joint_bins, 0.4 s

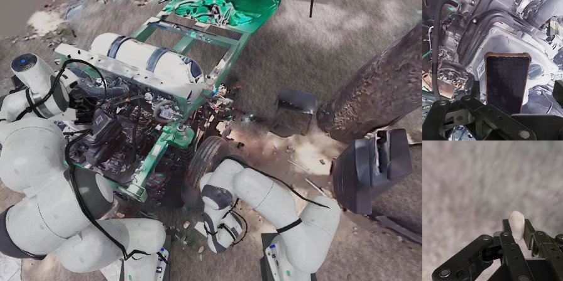R joints 54 77 5 -126 14 213 78, 212 17 62, 12 10 -99, 58 80 15, 20. L joints 0 -17 27 -125 5 126 21, 479 560 740, 27 7 -96, -6 100 5, 88. Camera -187 36 1528, 55 -2 -84, -3 -100 1

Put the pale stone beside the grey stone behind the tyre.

144 145 126 161 128 126 127 1 128 128 128 128 128 128 128 254
